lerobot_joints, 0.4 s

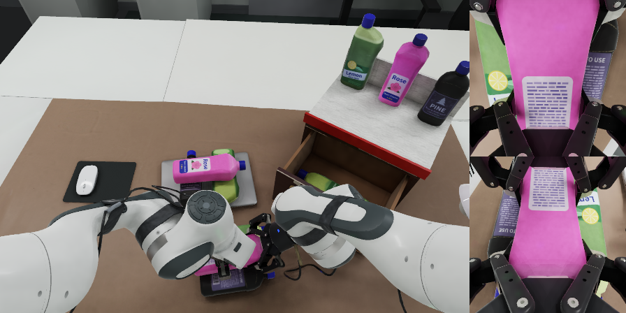R joints 36 -5 5 -146 75 143 -129, 315 -6 71, -13 67 -73, 95 28 9, 76. L joints -30 -12 -25 -147 -2 142 25, 296 59 68, 9 -3 -100, -96 -27 -8, 71. Camera -4 -7 924, 60 6 -80, 8 -100 -1
{"right_j1.pos": 35.8, "right_j2.pos": -4.5, "right_j3.pos": 4.6, "right_j4.pos": -146.0, "right_j5.pos": 75.3, "right_j6.pos": 142.8, "right_j7.pos": -129.3, "right_grip.pos": 87, "left_j1.pos": -30.4, "left_j2.pos": -11.6, "left_j3.pos": -24.8, "left_j4.pos": -146.8, "left_j5.pos": -2.4, "left_j6.pos": 141.6, "left_j7.pos": 24.5, "left_grip.pos": 80}

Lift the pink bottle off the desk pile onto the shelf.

{"right_j1.pos": 35.2, "right_j2.pos": -10.7, "right_j3.pos": 4.4, "right_j4.pos": -146.2, "right_j5.pos": 67.9, "right_j6.pos": 139.6, "right_j7.pos": -120.2, "right_grip.pos": 58, "left_j1.pos": -30.6, "left_j2.pos": -15.7, "left_j3.pos": -24.6, "left_j4.pos": -143.5, "left_j5.pos": -3.0, "left_j6.pos": 133.9, "left_j7.pos": 24.4, "left_grip.pos": 58}
